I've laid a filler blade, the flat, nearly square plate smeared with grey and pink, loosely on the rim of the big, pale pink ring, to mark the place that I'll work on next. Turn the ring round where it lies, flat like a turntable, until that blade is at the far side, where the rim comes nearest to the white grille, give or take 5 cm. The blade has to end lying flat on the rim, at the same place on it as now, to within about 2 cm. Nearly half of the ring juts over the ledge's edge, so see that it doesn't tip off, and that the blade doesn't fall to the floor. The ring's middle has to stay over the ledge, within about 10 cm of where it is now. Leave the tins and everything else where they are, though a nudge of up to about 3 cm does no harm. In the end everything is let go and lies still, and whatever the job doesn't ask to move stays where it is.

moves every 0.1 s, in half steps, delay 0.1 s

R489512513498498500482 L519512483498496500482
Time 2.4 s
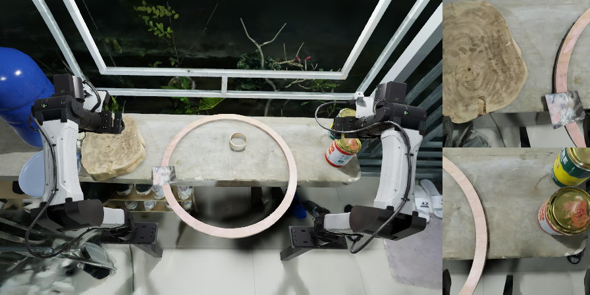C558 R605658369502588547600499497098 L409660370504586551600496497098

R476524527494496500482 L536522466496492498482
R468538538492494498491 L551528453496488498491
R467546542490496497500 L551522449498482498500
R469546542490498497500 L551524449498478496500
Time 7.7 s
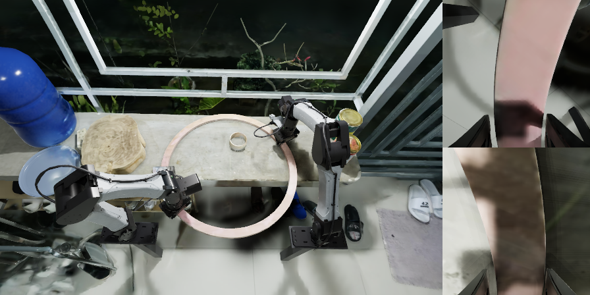C558 R573732403502600495590500544037 L463732322498600502569500572037

R500500500500500500485 L498500500500500500483
R500500500500500502485 L498500500500500500483
R500500500500500502485 L498500500500500500483
R500476500 L498486500
R502454502504500500490 L498472500504500500490
R506450494506506500490 L493474512504508498490
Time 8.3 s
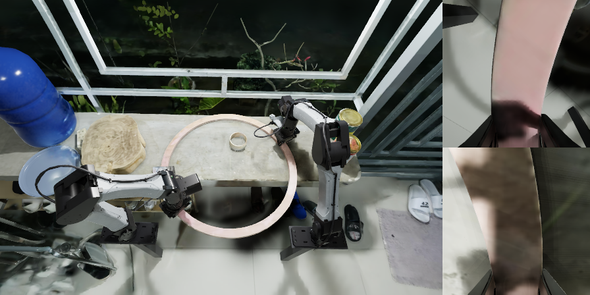C558 R573732403502600495590500544032 L463732322499600502569500572033

R513446485506514500490 L486474525504514498490
R520446463508524502490 L473478544504524498490
R529446446508534502490 L462480560504534498490
R530446432510540503490 L457484574506542498490
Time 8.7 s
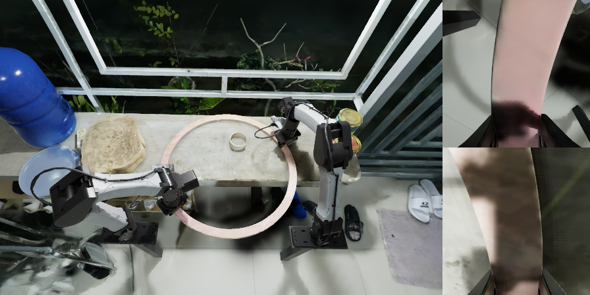C558 R575731399502600493592501538032 L460731324498600501574501568033

R524448429510542503490 L453486581506546498490
R515450449512534501490 L462486566508538498490
R511454449512534503490 L465486572508538498490
R510458440512538503490 L465484582510540501490
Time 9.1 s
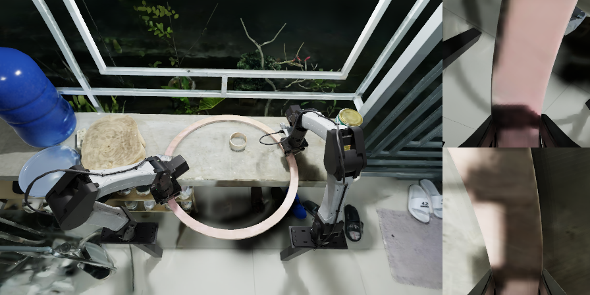C558 R579730386503600492598499522032 L453731333500600499584500554033

R509460452512534503490 L471484576510536501490
R507460452512536503490 L475482585510538501490
R503462446514538503490 L472480594510542501490
R503462456514534503490 L477480585510538503490
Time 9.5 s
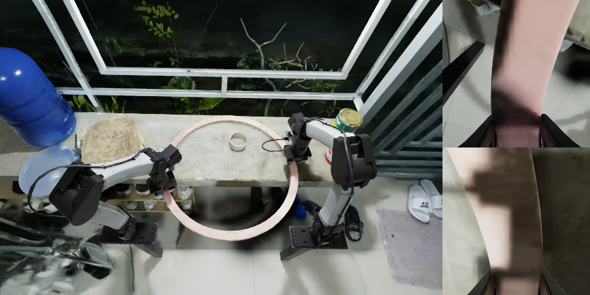C558 R580729375502600490600499507032 L448731341501600497591500541033

R497464454514536503490 L480480591512540501490
R493466449514538503490 L480478599512542501490
R492466459516534503490 L482478591512538501490
R489468457516536503490 L486476595512540501490
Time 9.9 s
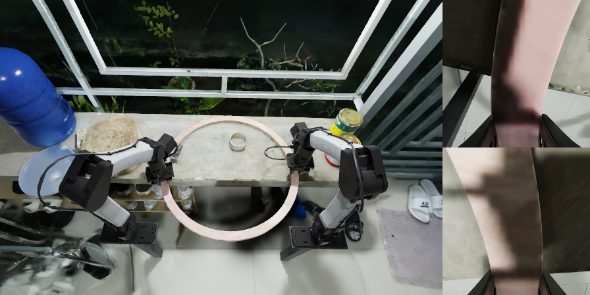C558 R581729363501599490600498491032 L445731351501600496597500526033

R483472451516540503490 L486474603512542501490
R484472463516534501490 L490474594514538501490
R478474463514536501490 L494472598514538501490
R475476454514538501490 L496472604512540501490
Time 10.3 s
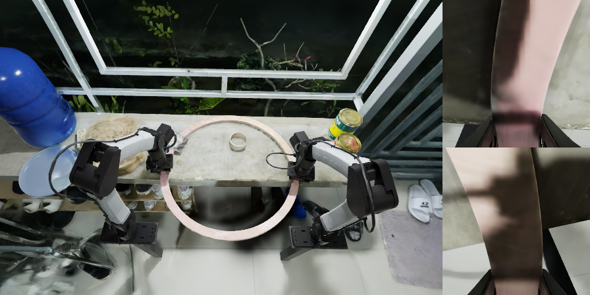C558 R579728353500600491597497475032 L443731362502600497599499511033

R478476461514536501490 L498472594512536501490
R475478458514538501490 L502470596512538499490
R469478452512540503490 L506468601512540499490
R472480462512534503490 L506470591512536499490
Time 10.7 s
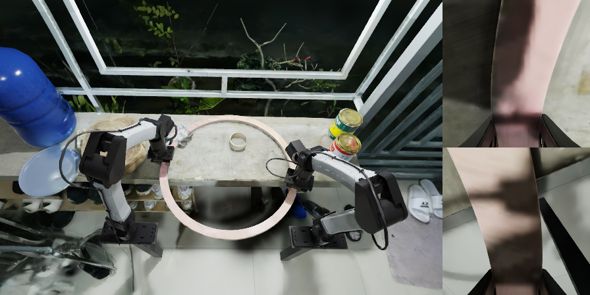C558 R575728343500600492592497461032 L443731373501600496600499495033

R470482466512534503490 L511470585512534499490
R468486466510532503490 L511468583512532499490
R477486477510526501490 L510470571512528499490
R481486487510522501490 L510470563512522499490
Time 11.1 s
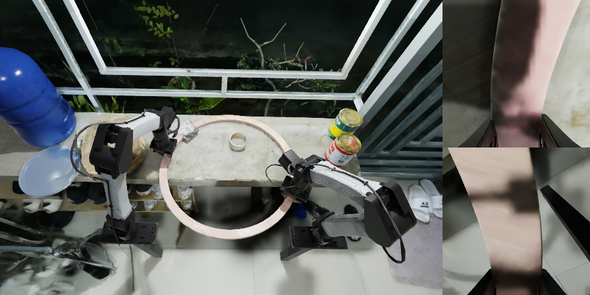C558 R571728335499600493586497448032 L444732383501600497598499482033

R481488489510520503490 L511468557510520499490
R486498497510514503490 L509472549510516499490
R496506504510510501490 L508478539510510499490
R502508508508506498490 L504478532510506499490
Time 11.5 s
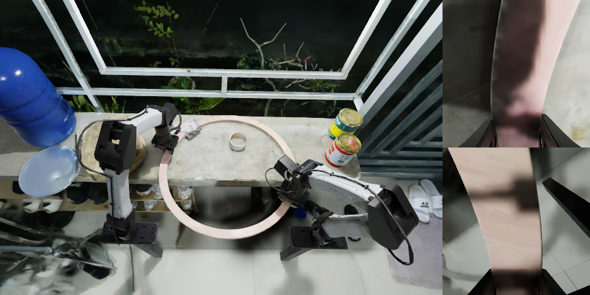C558 R568729332498600493582497443032 L444732387500600496597499475033

R503506508506504498490 L506484528508506497490
R503506510506504498490 L506490528508506497490
R505508508504504498490 L505494524506506496490
R505508508504504496490 L505500522506506496490
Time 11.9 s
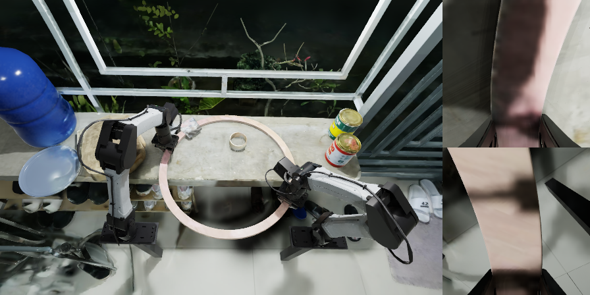C558 R568731332498600494582499443032 L444732388499600497597500475033

R504510506 L505504520504506496490
R506506506 L505504520504506496490
R506506506 L505504520504506496490
R506506506 L505504520504506496490
R506506506 L505504520504506496490
R506506506 L505504520504506496490
R506506506 L505504520504506496490
R506506506 L505504520504506496490
R506506506 L505504520504506496490
R506506506 L505504520504506496490
R506498506502504496540 L505498518504506496540
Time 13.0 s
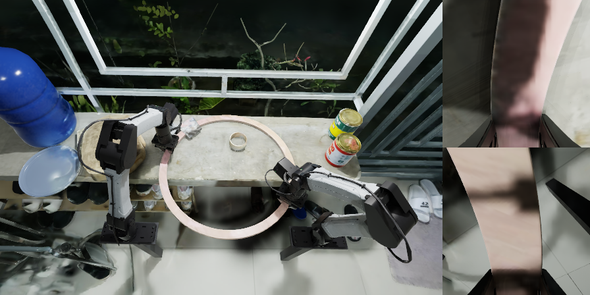C558 R568732332498600494582499443032 L444732388499600497597500475033

R506492506502504496540 L505492520504506496540
R518464527504494498533 L502464508502502496533
R527436550506484500510 L498434500504496496509
R529434580510472503505 L493426484508488497500
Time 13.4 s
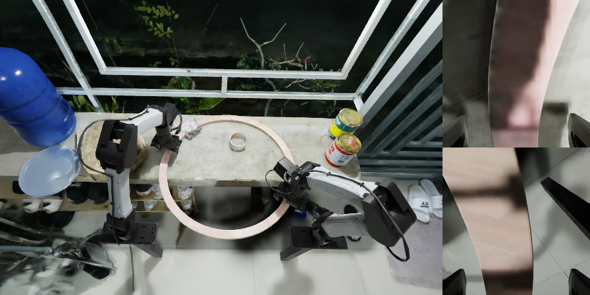C558 R570731332500600491582495443078 L444732387499600495597499474077

R526448596514460505500 L492422473514478495500
R531468584508458500500 L490432463512474497500
R531476582506454498500 L489456445506470498500
R531478588506452500500 L490476435504468498500
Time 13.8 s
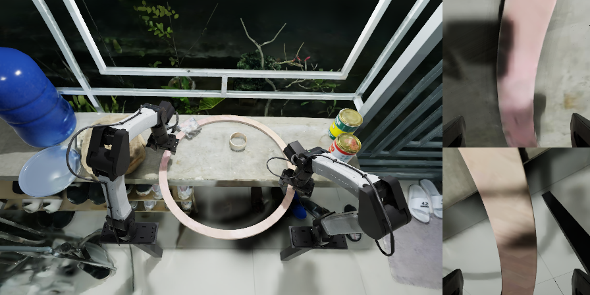C558 R574725344498600493589498454080 L443724382500600499599499483079

R527478584508456500500 L492480439504470498500
R523480590508454500500 L498480442506468498500
R518482593508454498500 L503484444508468497500
R517484589508458498500 L503488446506470496500
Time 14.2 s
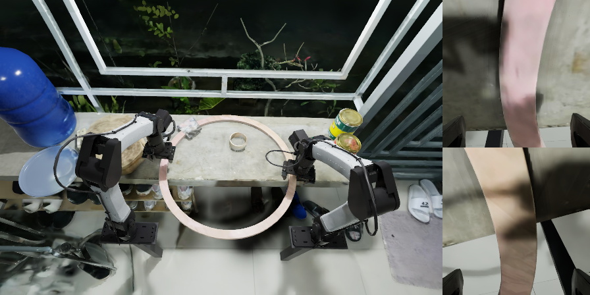C558 R577725355499600491597499474080 L441723370499600496600501497079

R514488591508458498500 L505490446506468496500
R512488599510458501500 L509494444508466498500
R510488593510462499500 L511496447508468498500
R506492595510462499500 L513502447506466498500
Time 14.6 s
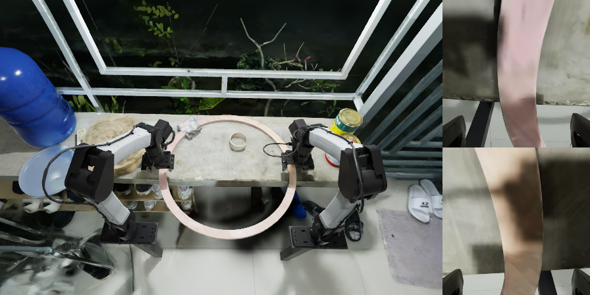C558 R578726368499600491600500494080 L442724359499600497599501511079

R502494594510462499500 L513508449506464498500
R502496590508464498500 L513510449506466498500
R506490564508474498500 L510502471506474498500
R505494554508480498500 L509506483506478496500
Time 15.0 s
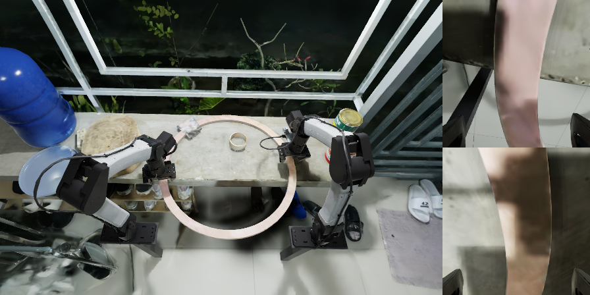C558 R577728380500600492599501513080 L444727349499600497597502525079

R503498550508484498500 L509510491506484496500
R503502548506486498500 L507514484504486498500
R503502544506488498500 L507510488504488498500
R501496544508490498500 L506506492506490498500
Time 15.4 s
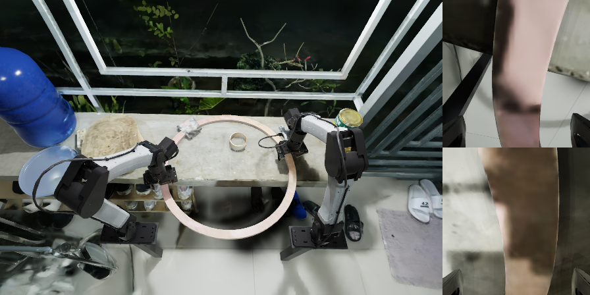C558 R577731384500600491597502522080 L445731346499600498595502532079

R504494540508492498500 L506502496506492496500
R504492538508494498500 L506500498506492496500
R502492538508494500500 L506500498504494496500
R502492538510494501500 L506502498504494498500
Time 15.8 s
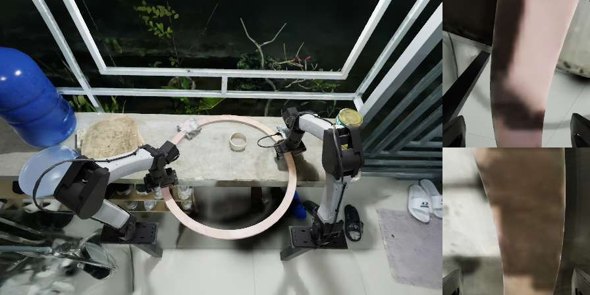C558 R576733387501600491596502527080 L446733344499600498594502535079

R502492536508496500500 L506502498504494498500
R504490530508498498500 L504498500504496498500
R504488526508500498500 L504496502
R505488520506500498500 L504494506
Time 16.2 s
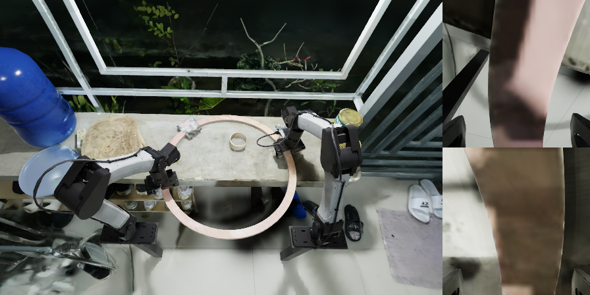C558 R576734389501600492596502530080 L446734343499600498593502537079

R505488520506500498500 L504494506
R505488520506500500500 L502494506
R505488520506502500500 L502494506
R505488516 L502494504
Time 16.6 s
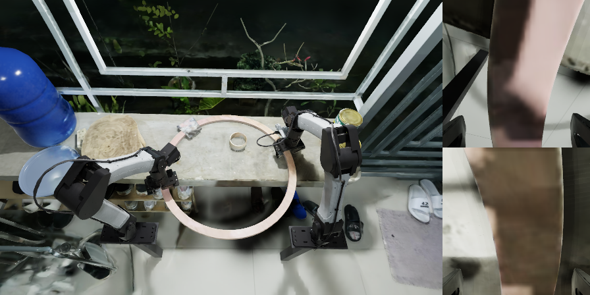C558 R576734390501600493595501530080 L446734343499600499593501537079

R505492512 L502494504
R504494506 L500496504
R504498502
hold
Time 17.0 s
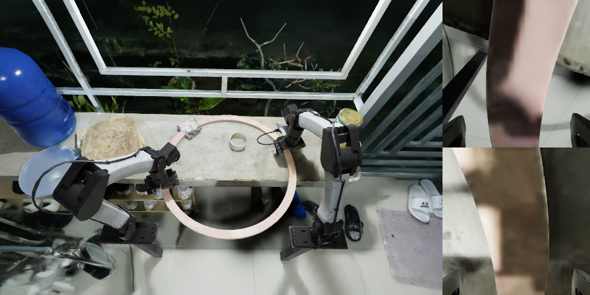C558 R576733392501600495595501530080 L447733344500600500593500537079

hold
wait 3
R500498500500500500460 L500498500500500500460
R498498500500500500460 L500498500500500500460
R498500500500500500460 L500500500500500500460
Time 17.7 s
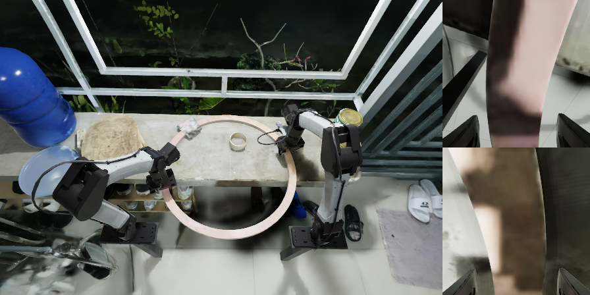C558 R576733392501600495596501529050 L447733344500600500593500537049

R500500500500500500475 L500500500500500500476
R498500500500500500485 L502500502500500500483
R496500498500498500485 L502500500500500498483
R498500500500498500485 L502500500500500498483
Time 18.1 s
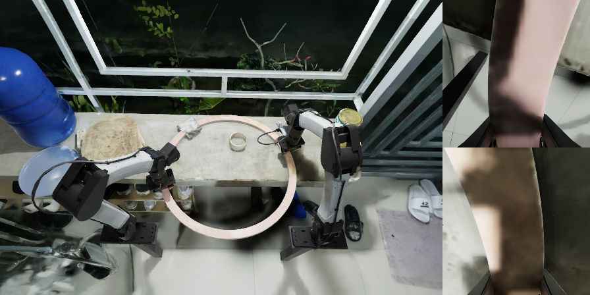C558 R577733392501600495596500529032 L446733344499600500593500537033

R500478500502498500490 L502484500502500498490
R500456500504498500490 L502470500504500498490
R504452492506506500490 L497470516506506498490
R507452482508512500490 L494474534506514498490
R512454463510522501490 L490480558504526500490
R518458443508530500490 L487482577504536500490
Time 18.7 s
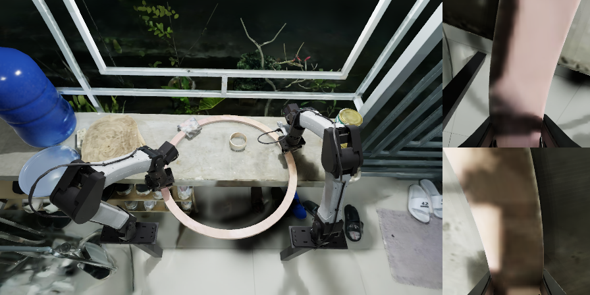C558 R577731390501600493597501526032 L446731345501600501593499537033

R516464429508536500490 L486484591504544502490
R511470425508538502490 L486486599506546502490
R506474440508532502490 L489486583506540502490
R500476440508532502490 L493486584506540502490
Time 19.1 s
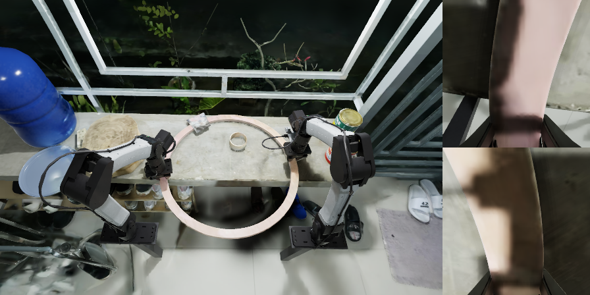C558 R580728378502600493600499509032 L444731356503600500598498521033

R496482434508534502490 L492486590506542504490
R496484442508530502490 L495486580504538504490
R492484439508532502490 L497486582506540504490
R486488433508534502490 L499486588506542504490
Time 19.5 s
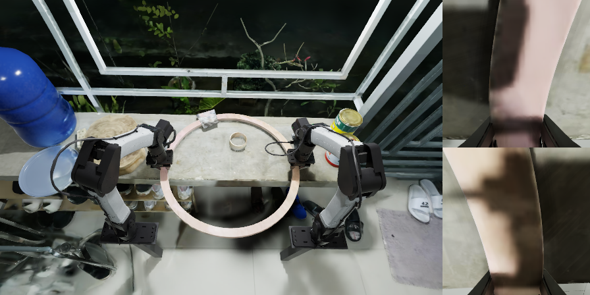C558 R582727369501600493600499494032 L443730367503600500600497506033

R486488441508530502490 L499488578504538504490
R482488441508532502490 L503488582504540504490
R478492435508534502490 L507488587504542504490
R479492445508528502490 L507490577504538502490
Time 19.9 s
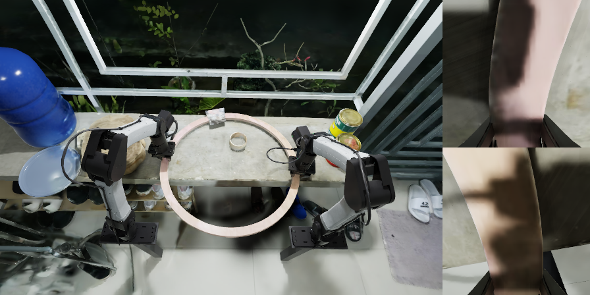C558 R580727358500600493597498477032 L444730379503600500599497490033

R479494449508526502490 L512490571504534502490
R477496450506524502490 L512488567504532504490
R482496461506520502490 L511490555504528502490
R484498469506514500490 L507492545504522502490
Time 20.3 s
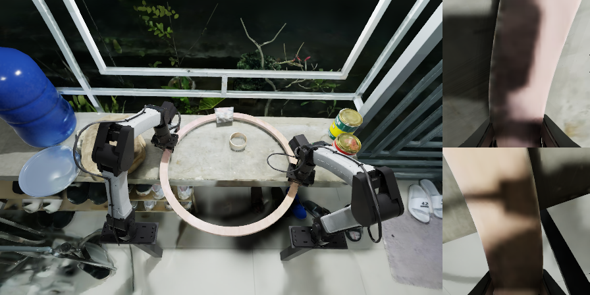C558 R578727350500600494593498464032 L445730389503600500597497476033

R486500469506512500490 L508490541502520502490
R490512475504508500490 L508496533502516502490
R495520486 L507500522502510502490
R500520494 L503502514502506502490
